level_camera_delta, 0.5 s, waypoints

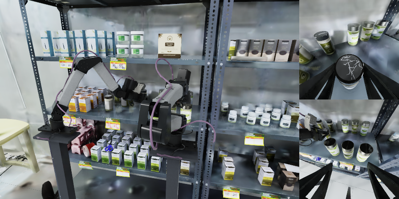R 142 298 929, 1 48 88, 100 0 -1, 80. L -41 380 1203, 56 36 75, 80 2 -60, 56. Camera 477, 0 31 95, 100 0 0

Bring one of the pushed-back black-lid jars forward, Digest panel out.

R500500500500500500501 L497468477506556491486
